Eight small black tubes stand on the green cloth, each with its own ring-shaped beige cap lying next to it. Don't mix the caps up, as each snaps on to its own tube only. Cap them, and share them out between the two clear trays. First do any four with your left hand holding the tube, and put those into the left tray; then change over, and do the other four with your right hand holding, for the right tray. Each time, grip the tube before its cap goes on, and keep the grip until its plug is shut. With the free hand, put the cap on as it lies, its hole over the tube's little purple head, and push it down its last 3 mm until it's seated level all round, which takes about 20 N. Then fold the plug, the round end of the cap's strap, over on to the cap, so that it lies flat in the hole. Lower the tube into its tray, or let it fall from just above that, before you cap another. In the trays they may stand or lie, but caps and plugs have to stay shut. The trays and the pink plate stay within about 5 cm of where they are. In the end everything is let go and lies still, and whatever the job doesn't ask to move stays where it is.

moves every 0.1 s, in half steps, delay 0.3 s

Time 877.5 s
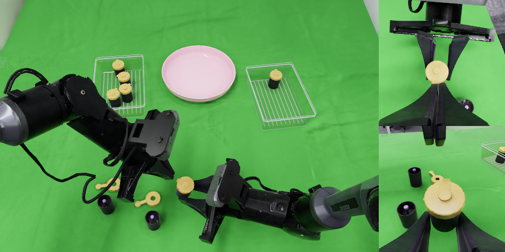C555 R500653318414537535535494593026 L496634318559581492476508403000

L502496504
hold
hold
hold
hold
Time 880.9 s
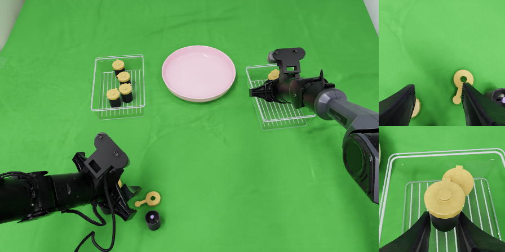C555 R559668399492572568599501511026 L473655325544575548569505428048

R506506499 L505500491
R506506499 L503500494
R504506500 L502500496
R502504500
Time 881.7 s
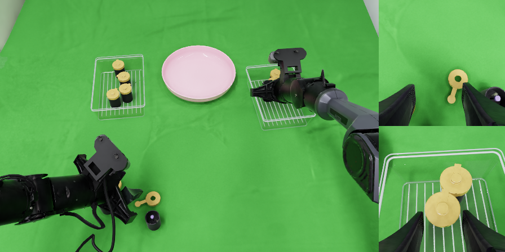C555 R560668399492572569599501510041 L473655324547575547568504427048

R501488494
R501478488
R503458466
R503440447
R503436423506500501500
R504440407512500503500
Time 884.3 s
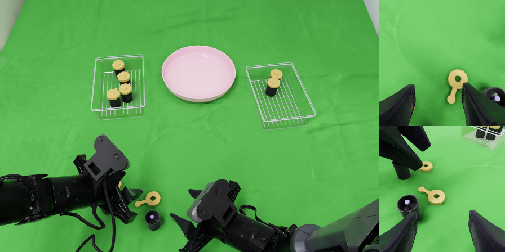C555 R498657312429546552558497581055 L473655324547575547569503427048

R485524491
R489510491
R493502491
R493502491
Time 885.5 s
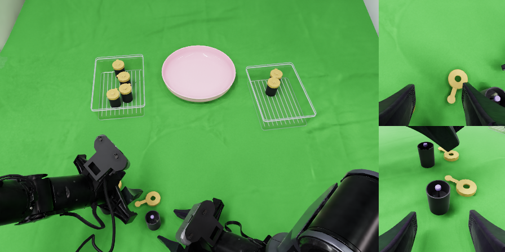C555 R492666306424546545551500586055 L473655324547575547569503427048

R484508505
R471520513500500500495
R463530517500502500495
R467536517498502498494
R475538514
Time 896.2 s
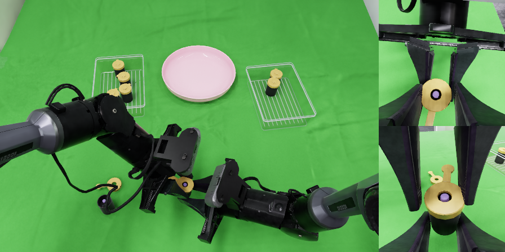C555 R499653319414536535536493593026 L503644317556582491474507404033

R502504500 L482496504
R502504498 L469496511
R502504498 L455500516
R502504498 L443506517
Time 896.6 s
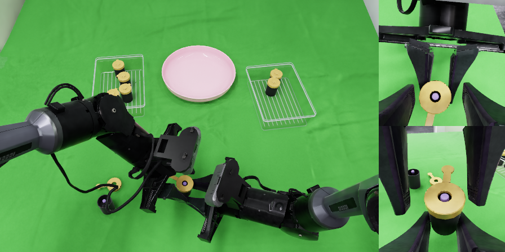C555 R499652319414536536536493593026 L504643317557582491475507404049

R502504498 L441516513498502502491
L443524511498502502491
L454522506498502500482
L462522503496502500486
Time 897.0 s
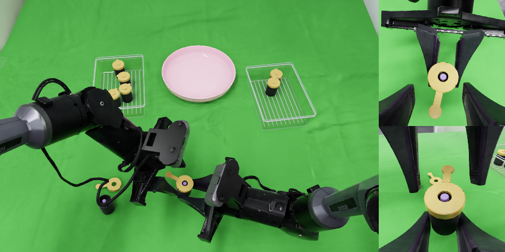C555 R499652319414536536536493593026 L498643320557582493475509404047

L476516498496502500475
L483514493496502502481
L489514489494502503483
L491514487494502503491
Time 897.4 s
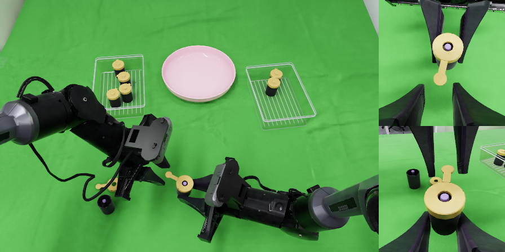C555 R499652319414536536536493593026 L492645323558582494475510404028

L491514487494502503500
L491514487494502503500
L491512491
L493506495
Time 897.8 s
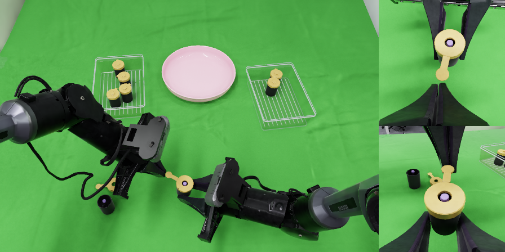C555 R499652319414536536536493593026 L491645324558581494475511404000

L498504498
L498502500
hold
hold
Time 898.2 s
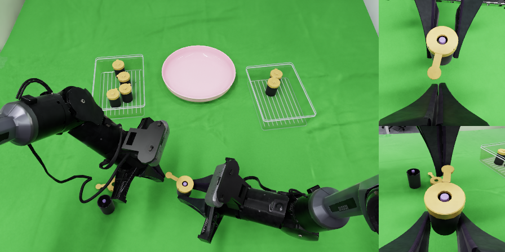C555 R499652319414536536536493593026 L491646322557582492474508404000

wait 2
L506496497
L510494497
L514482497
L516472495
L521462492
L526454494
L530452493
L533454491
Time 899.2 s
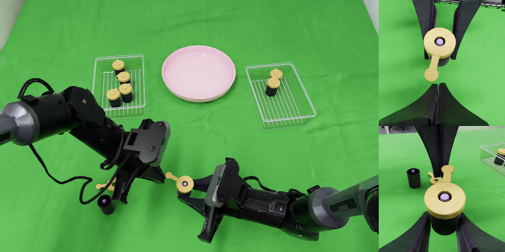C555 R499652319414536536536493593026 L491646321556582490475506403000

L537462489
L541468488
L545478490506498495500
L547484492506498495500
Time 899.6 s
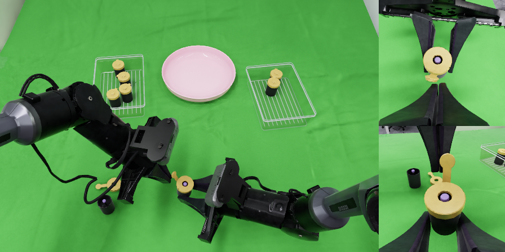C555 R499652319414536536536493593026 L495642319556582490474505403000

L538496501508498495500
L529506509508496495500
L517514514506496497500
L511520513
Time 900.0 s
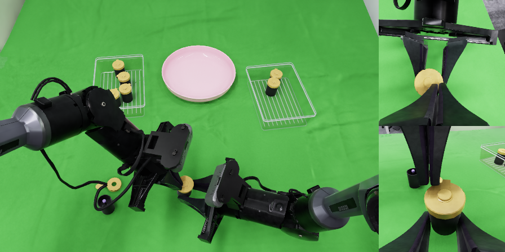C555 R499652319414536536536493593026 L500641315555582488473504404000

R498494500 L505504508
R496492500 L503486508
R496490502 L485468511
R496490502 L469452513
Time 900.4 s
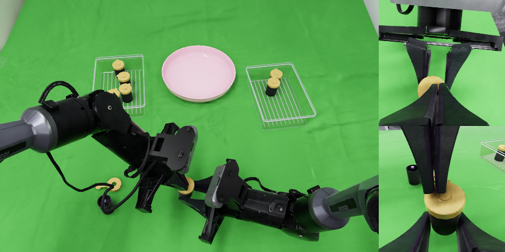C555 R500654318415538536536493593026 L502642316557582490474506404000

R496492502 L461450514
L459454516506498497500
L477466514506500497500
L491476509506500497500
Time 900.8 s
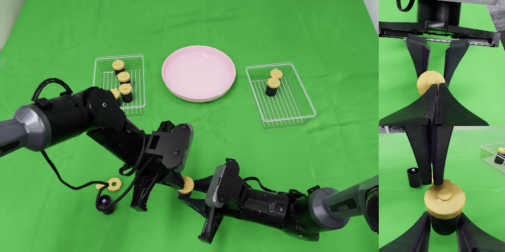C555 R499652318414536536536493593026 L499640316556582489474505404000

L499482506506500497500
L503482506506502497500
L503482506506502497500
L503482506506500497500
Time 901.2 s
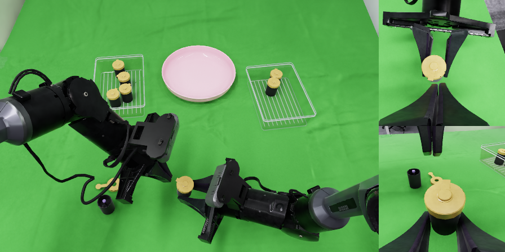C555 R499652318414536536536493593026 L495637317556582490476505403000

L503484506506500497500
L503488506
L503494506
L500498504
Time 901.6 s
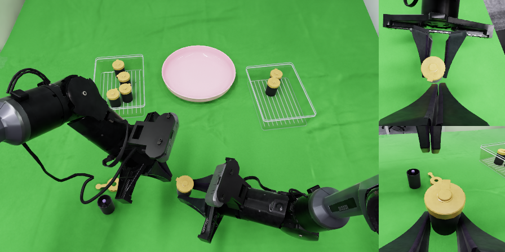C555 R499652319414536536536493593026 L495636317557582491475506403000

hold
hold
hold
R510502517502506498490 L493506509500496504514
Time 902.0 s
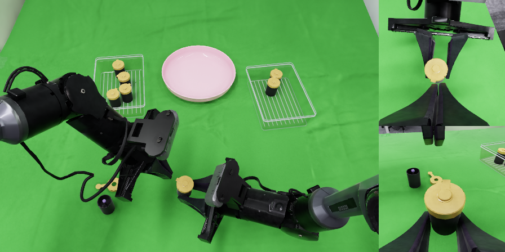C555 R499653319414536536536493593026 L495634318557582492475508403000

R519502534502512496490 L483514516503490508506
R545504574503530492490 L463526532505480514500
R568504610503546488490 L446538545506470520500
R597502634501558486490 L421550559509458527505
R613502640499564486490 L406558567511452531505
R629500633497566486490 L394554572515448531506
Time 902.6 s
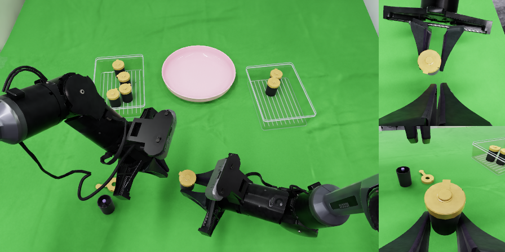C555 R502653325418538542542492590026 L492636321554584496479509403002

R638500622493566489490 L390548572519446528505
R648498609489568491490 L386540573522446524506
R656498598488570495490 L384532573526448522500
R664498583482572500490 L384524573532450517507
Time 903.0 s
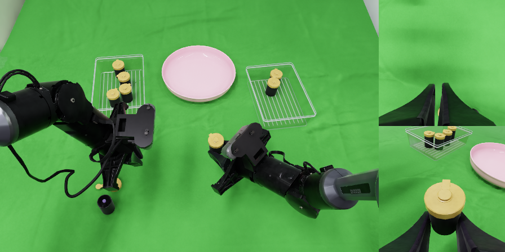C555 R517653344437544564567488574026 L479643330540591511498513401006

R671496573478572504490 L384516573535450513506
R657498566477566510490 L394506568539454505508
R640500562475560512490 L402498565542460498506
R595508576475540510490 L424494551541468488509
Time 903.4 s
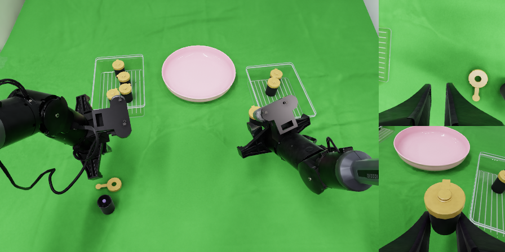C555 R544653362471552580591491539026 L458649344518591536526531409016

R558522591475524508490 L443492539538476478507
R528544590476510502490 L473498514529488467509
R515558581480504500490 L494502497522494460506
R509572557484502497490 L517510468508502451509
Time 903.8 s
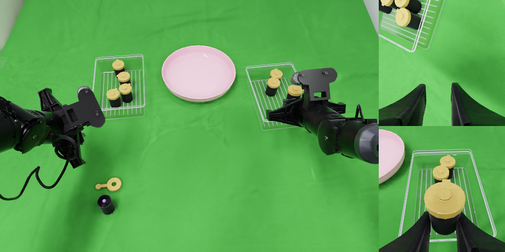C555 R563650373491559581599499511026 L443649353507582556543548424025

R510580539490502499490 L535518449495510444506
R510568523494502499490 L551526421481514442508
R511554513 L559532402470516440506
R511530509 L557530396465514447506
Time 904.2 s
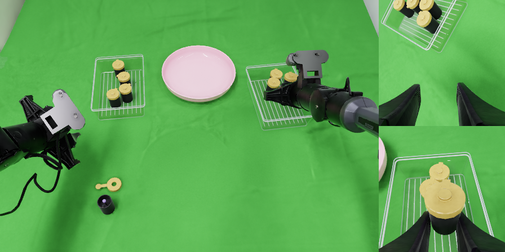C555 R565658389493566574600501508026 L439649353519570568559548434038

R511514509 L551526399462512455500
R513506507502500498516 L539518418469510467500
R513506507502500498516 L528514437476506476500
R512508505502502500510 L518510460485504485500
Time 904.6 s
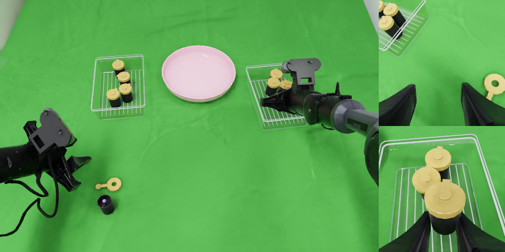C555 R565666390493569572600502508026 L446653340544569557564520426047

R512508503 L512506475491502491500
R508508501 L509504483493500493500
R504506500 L507504485493500495500
R502504500 L507504485493500495500
